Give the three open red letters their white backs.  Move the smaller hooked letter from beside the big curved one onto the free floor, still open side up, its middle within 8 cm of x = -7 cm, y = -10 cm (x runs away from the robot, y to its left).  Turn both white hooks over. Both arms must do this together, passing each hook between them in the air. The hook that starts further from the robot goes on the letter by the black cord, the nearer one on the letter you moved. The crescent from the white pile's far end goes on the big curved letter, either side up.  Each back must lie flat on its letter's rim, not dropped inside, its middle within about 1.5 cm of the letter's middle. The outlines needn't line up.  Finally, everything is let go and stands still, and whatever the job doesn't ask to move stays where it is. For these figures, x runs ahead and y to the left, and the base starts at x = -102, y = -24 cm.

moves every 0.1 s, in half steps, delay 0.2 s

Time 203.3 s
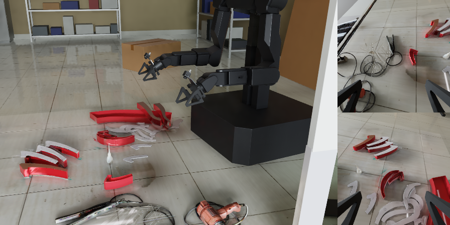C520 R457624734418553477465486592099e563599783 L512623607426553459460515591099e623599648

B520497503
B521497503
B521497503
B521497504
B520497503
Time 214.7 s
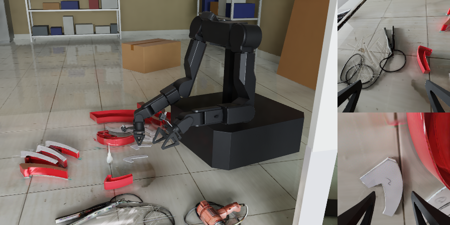C520 R455721712499600501487499599056e518641747 L487667593428553456457515589099e596644638

R502504501
R502504501
R502504501
hold
hold
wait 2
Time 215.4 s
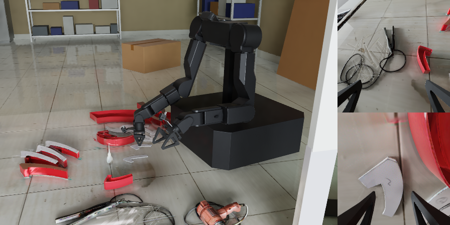C520 R455721712500600501487499599056e517641747 L487667593428553456457515589099e596644638

R504506502500502500515
R508510502500502500515
R514512502499502497509
R519514502
R514514502
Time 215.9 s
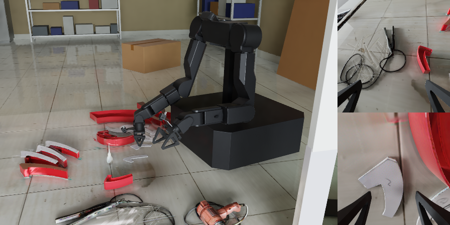C520 R456722712500600500488500599070e517641747 L487667593428553456457515589099e596644638

R511512501
R512512499
R509510500
R510510498
R507510499
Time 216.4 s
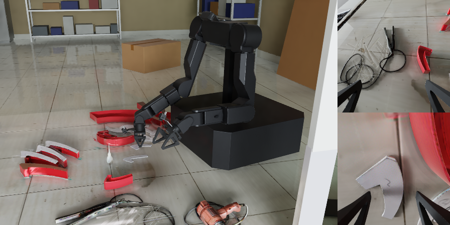C520 R456723713500600501488499599070e517641747 L487667593428553456457515589099e596644638

R509510500
R507508499
R504506497
R504506497
R500500500
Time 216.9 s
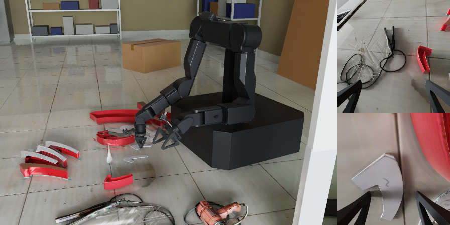C520 R457725713501600501488499599070e517641747 L487667593428554456457515589099e596644638

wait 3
R498502499
R498504499
R500504500500500500460
R501504498500500500460
R502504501502500501460
R502504501501500498466
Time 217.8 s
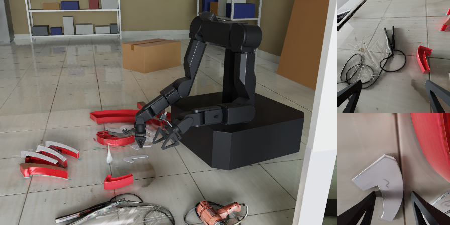C520 R457725713500600500488500599035e517641746 L487667593428554456457515589099e596644638

R503504499501498498470
R502504501500500500470
R504504502500500500470
R505496503 L499500506507502499500
R504488502 L499500515514502498500
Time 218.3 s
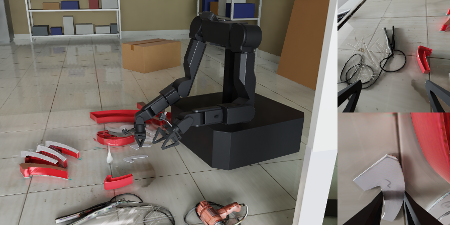C520 R457725713500600500488500599032e518641747 L487667593428554456457515589099e596644638

R504466502 L502492528530506497500
R505448503 L502486543546508498500
R504422497497498507490 L500474542550508497491
R501404489495498506490 L495472553556510498491
R500396469482498505490e527510526 L488468552556508498490
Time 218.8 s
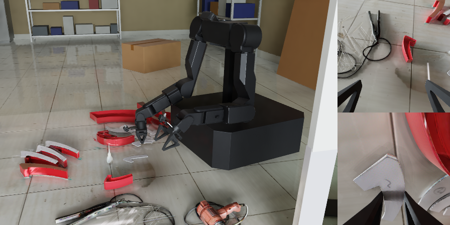C520 R461717715505600501489500599032e522642749 L489670603431570484464485592094e595644638

R501398452469496500490e516506523 L487470558561508498495
R505412444458492495490 L487474560563510499492
R510424434446496487490 L490482557562508496495
R513434431443498484490 L493488556563508493492
R516434421440498482490e495500502 L492488563565510494495e480498490
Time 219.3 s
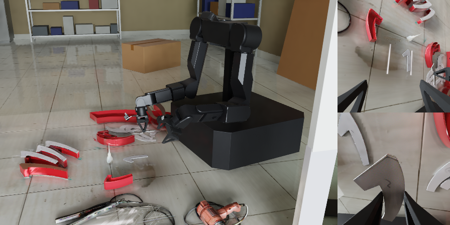C520 R465694702517593466488536592032e527644753 L490665621438568538471435570078e590644640

R520434412439498479490e487498505 L490488562563510495492e485496481
R517438424446492483490 L500498560556514489495
R511440430446494483490 L497494556561512489492
R515444427446496478490 L491488560563512493495e493490463
R525450425445494476490e480496490 L496496564558516490493e496488458
